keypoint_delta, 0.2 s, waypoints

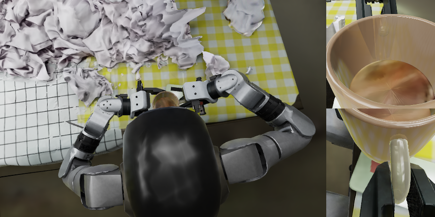R 57 641 142, -72 67 -17, -21 3 98, 10. L 11 628 132, 96 26 7, 7 -1 -100, 78. Camera 755, 0 98 20, 100 0 0

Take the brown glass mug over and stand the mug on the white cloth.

R500500500498501510502500491 L500500500498501541503500460
